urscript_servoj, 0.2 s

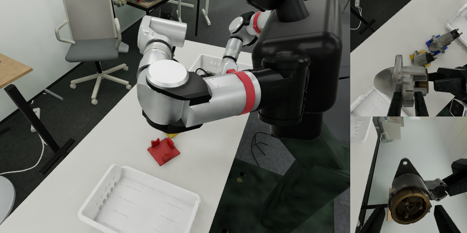R joints -66 -43 93 -104 74 53 -51, 371 65 313, 66 75 7, -4 -5 100, 72. L joints -95 74 -61 -115 86 70 63, 404 120 407, 29 -27 -92, -66 -75 1, 17. Camera 41 691 913, 31 -61 -73, -89 -45 0
servoj([-1.1498, -0.7533, 1.6318, -1.8070, 1.2983, 0.9240, -0.8862]) # right
rq_move(50) # right
servoj([-1.6509, 1.2844, -1.0667, -2.0046, 1.5028, 1.2304, 1.1082]) # left
rq_move(208) # left

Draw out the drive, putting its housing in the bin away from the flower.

servoj([-1.1542, -0.7652, 1.6286, -1.8214, 1.2935, 0.9220, -0.8872]) # right
rq_move(47) # right
servoj([-1.6483, 1.2887, -1.0640, -2.0072, 1.5049, 1.2260, 1.1079]) # left
rq_move(254) # left
